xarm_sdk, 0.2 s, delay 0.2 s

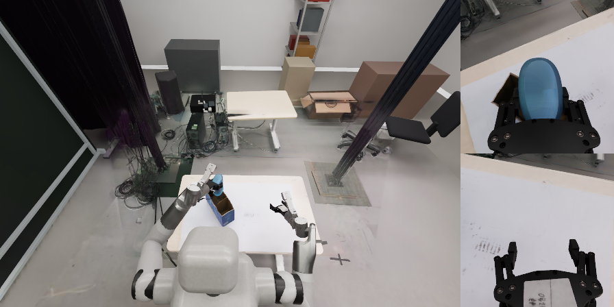R 463 -323 195, 79 24 -56, 30 -95 1, 70. L 510 45 343, 72 -36 -60, -43 -90 2, 51. Camera -107 -44 1249, 68 1 -73, 3 -100 1
right.set_servo_cartesian([462.6, -322.6, 194.9, 179.2, -55.7, 17.9])
right.set_gripper_position(850)
left.set_servo_cartesian([509.6, 45.4, 343.4, 177.9, -53.1, -23.8])
left.set_gripper_position(618)

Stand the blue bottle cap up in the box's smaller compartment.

right.set_servo_cartesian([454.1, -293.4, 221.0, 187.6, -62.5, 17.4])
right.set_gripper_position(802)
left.set_servo_cartesian([508.5, 58.6, 374.2, 159.4, -55.9, -11.7])
left.set_gripper_position(126)
